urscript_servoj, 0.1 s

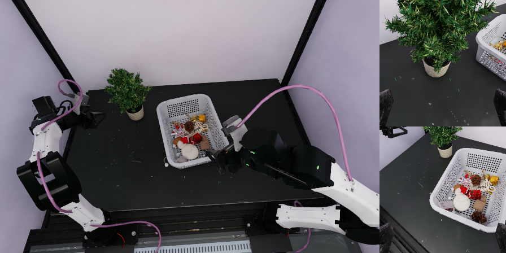R joints 64 54 80 -61 19 22, 159 -104 365, 64 55 -54, 58 -80 -12, 91. L joints 25 98 79 -32 53 37, 435 360 226, 68 -56 -47, -58 -80 12, 91. Camera -155 -9 927, 57 -1 -82, -6 -100 -3
servoj([1.1084, 0.9386, 1.4031, -1.0622, 0.3282, 0.3760]) # right
rq_move(0) # right
servoj([0.4387, 1.7031, 1.3789, -0.5600, 0.9302, 0.6424]) # left
rq_move(0) # left

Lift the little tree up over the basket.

servoj([0.4335, 1.8035, 1.4104, -0.3720, 0.9693, 0.6103]) # left
